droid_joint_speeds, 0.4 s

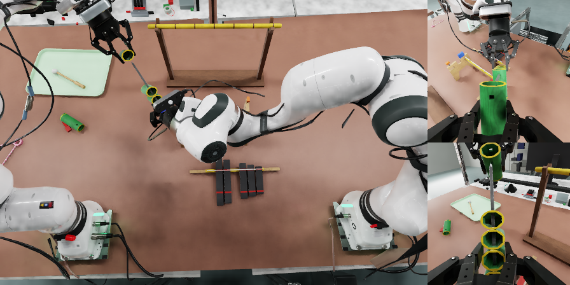R joints 33 34 41 -101 -109 139 112, 353 202 267, 70 51 -50, 58 -81 -2, 39. L joints 1 15 -13 -93 -30 81 135, 479 293 365, -52 -46 -72, -59 80 -8, 41. Camera -90 16 1039, 36 1 -93, -3 -100 -2

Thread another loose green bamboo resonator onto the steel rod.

[0.00, 0.00, 0.00, 0.00, 0.00, 0.00, 0.00, 1.00, 0.00, 0.00, 0.00, 0.00, 0.00, 0.00, 0.00, 1.00]
